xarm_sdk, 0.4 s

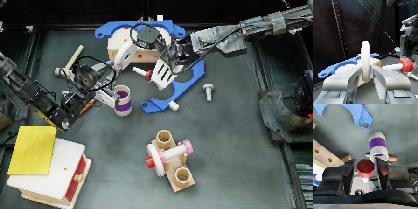R 41 -24 174, 25 46 -85, -88 47 -1, 29. L 67 81 198, 81 -58 5, -57 -81 -14, 16. Camera -500 -11 857, 55 -3 -84, -2 -100 2
right.set_servo_cartesian([40.8, -24.5, 173.8, -179.7, 31.9, -118.1])
right.set_gripper_position(390)
left.set_servo_cartesian([67.2, 80.6, 198.3, -69.8, -81.2, -145.7])
left.set_gripper_position(212)

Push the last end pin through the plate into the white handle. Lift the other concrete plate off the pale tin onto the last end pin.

right.set_servo_cartesian([43.5, -11.0, 184.3, -180.4, 33.5, -119.7])
right.set_gripper_position(217)
left.set_servo_cartesian([54.9, 83.4, 194.9, -90.8, -84.5, -121.0])
left.set_gripper_position(0)
